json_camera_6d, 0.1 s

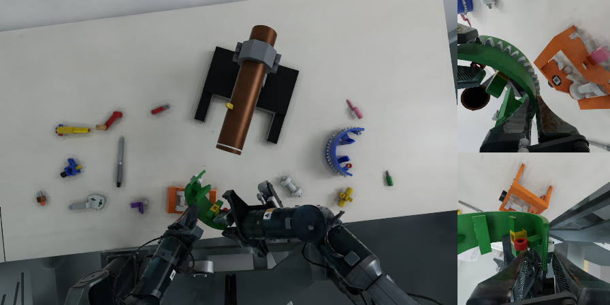R -11 168 540, -70 23 67, 48 85 21, 33. L -88 144 568, 34 -66 67, -63 37 68, 6. Camera 696, -1 -2 -100
{"right": {"position": [-0.011, 0.168, 0.540], "rotation": [0.525, -0.474, 0.707, 0.482, 0.850, 0.212], "gripper": 0.033}, "left": {"position": [-0.088, 0.144, 0.568], "rotation": [0.697, 0.654, 0.294, -0.632, 0.365, 0.684], "gripper": 0.006}}

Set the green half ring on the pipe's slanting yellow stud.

{"right": {"position": [-0.008, 0.171, 0.543], "rotation": [0.525, -0.481, 0.702, 0.490, 0.845, 0.213], "gripper": 0.000}, "left": {"position": [-0.088, 0.144, 0.568], "rotation": [0.696, 0.655, 0.294, -0.631, 0.363, 0.685], "gripper": 0.000}}
